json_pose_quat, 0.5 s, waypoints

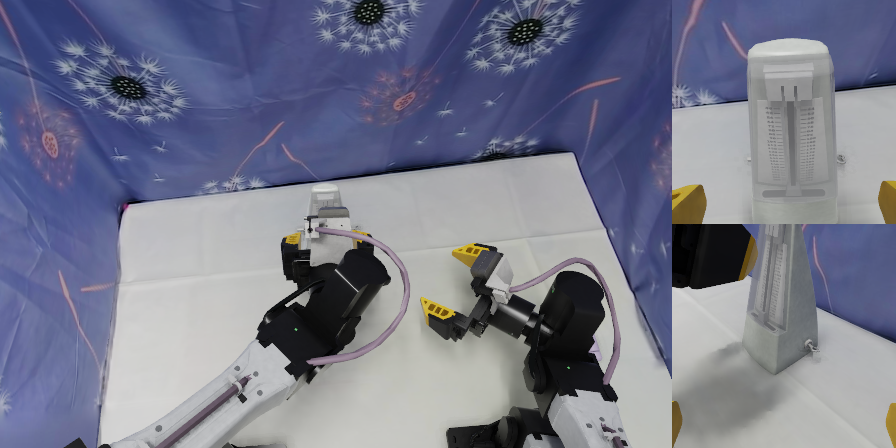R 245 -137 149, 64 74 -23, 76 -66 -2, 93. L 318 41 174, 89 -1 -46, -3 -100 -2, 80. Camera 39 46 796, 44 -3 -90, -8 -100 -1
{"right": {"position": [0.245, -0.137, 0.149], "rotation": [0.264, -0.714, -0.320, -0.563], "gripper": 0.093}, "left": {"position": [0.318, 0.041, 0.174], "rotation": [0.003, -0.854, 0.017, -0.520], "gripper": 0.080}}

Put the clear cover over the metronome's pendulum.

{"right": {"position": [0.246, -0.137, 0.149], "rotation": [0.265, -0.715, -0.320, -0.563], "gripper": 0.094}, "left": {"position": [0.309, 0.041, 0.183], "rotation": [-0.003, -0.850, 0.002, -0.526]}}
